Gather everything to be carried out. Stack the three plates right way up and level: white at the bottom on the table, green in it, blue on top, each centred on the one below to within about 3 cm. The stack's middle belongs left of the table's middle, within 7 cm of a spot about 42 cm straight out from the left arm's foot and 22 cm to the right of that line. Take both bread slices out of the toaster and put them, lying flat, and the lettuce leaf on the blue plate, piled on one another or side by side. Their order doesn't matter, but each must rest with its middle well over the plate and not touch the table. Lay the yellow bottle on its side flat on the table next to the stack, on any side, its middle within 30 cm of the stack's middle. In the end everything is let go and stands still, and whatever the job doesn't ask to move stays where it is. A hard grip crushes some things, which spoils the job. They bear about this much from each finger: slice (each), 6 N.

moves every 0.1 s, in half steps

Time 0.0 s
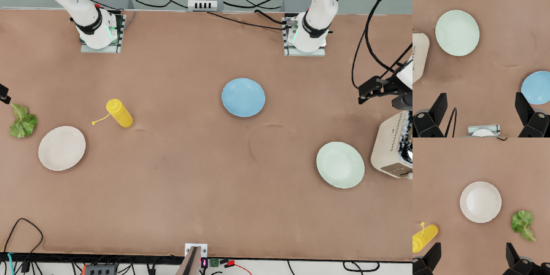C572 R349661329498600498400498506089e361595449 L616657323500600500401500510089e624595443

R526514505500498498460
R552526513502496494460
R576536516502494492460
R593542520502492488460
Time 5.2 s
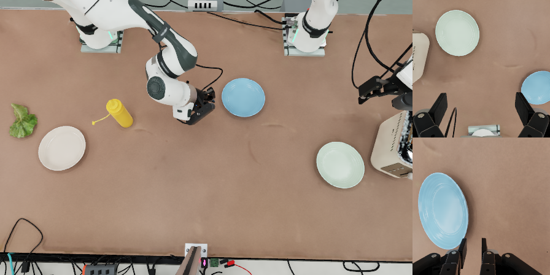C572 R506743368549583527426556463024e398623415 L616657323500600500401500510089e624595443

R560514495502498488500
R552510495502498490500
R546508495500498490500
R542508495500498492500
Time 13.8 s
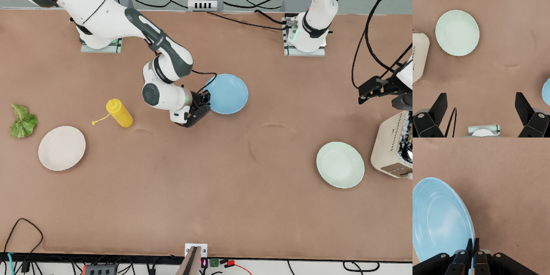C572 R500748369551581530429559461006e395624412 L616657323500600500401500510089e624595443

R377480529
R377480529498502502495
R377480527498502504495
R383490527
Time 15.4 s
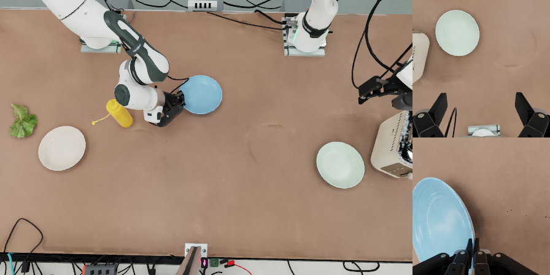C572 R474756373548582530428557460006e385618413 L616657323500600500401500510089e624595443

R488516502
R490510500
R490506500
R492502498
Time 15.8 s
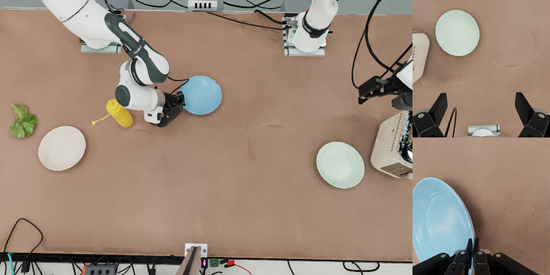C572 R474757373548582530428557460006e385618413 L616657323500600500401500510089e624595443

R492502498
R492502500
R490504502
R488504504
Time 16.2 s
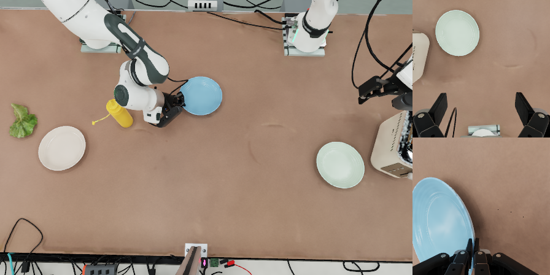C572 R474758373550582529428558461006e385618413 L616657323500600500401500510089e624595443

R488502504
R492498504
R496496502
R498494502
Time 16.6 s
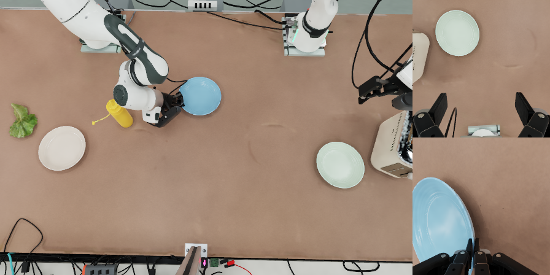C572 R473758373550582529428557462006e385618413 L616657323500600500401500510089e624595443

R498492500
R498492500
R498492502
R498494502
R498496502
R498496502
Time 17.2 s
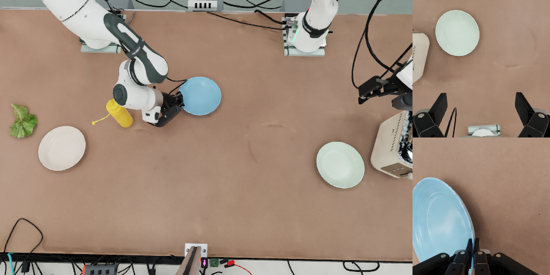C572 R473758373550582528428557462006e385618413 L616657323500600500401500510089e624595443

hold
hold
hold
hold
hold
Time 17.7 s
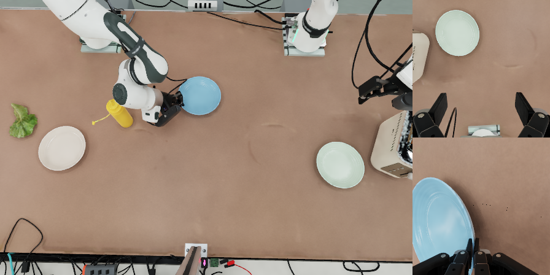C572 R472757373549582528427557461006e385618413 L616657323500600500401500510089e624595443

R498498498502498500531 L500530494500500494460
R494494496502498500531 L498558488500498488460
R492490494502498500530 L498584484498498482460
R490488492500500500518 L494598480497498478460
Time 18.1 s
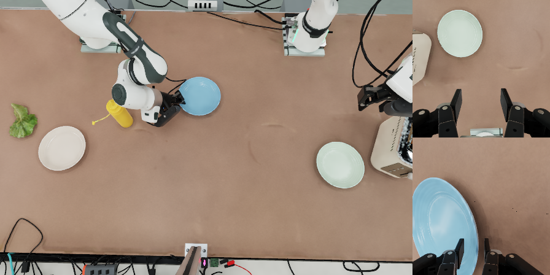C572 R472757373549582529427557461034e385617414 L616664322504600500401504510051e624595442

R486488490500500500505 L494602480497498476469
R484490492 L494598480497496476476
R472470487 L496596480497496478490
R462448481 L497594478497496478500
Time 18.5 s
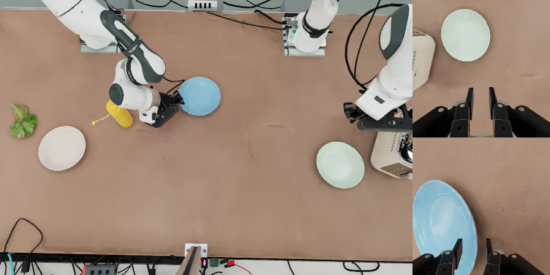C572 R470754371550582528427557462036e384615415 L615679320515599500402515509024e622596438

R453430475 L499592478497496478500
R443436459500500502488 L497592478497496478500
R435454448500500502488 L497592476495498478500
R428478436500500504489 L495594476495498476500
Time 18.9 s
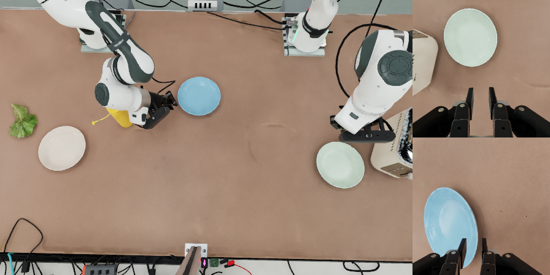C572 R464744364551582527428558463025e380611419 L615694317525597500404525508024e621599432

R428500428502500506500 L495594476495498476500
R434510422 L493594476497496478500
R440512415502500504500 L493594476497496478500
R444516409500500504500 L495594474495498478500
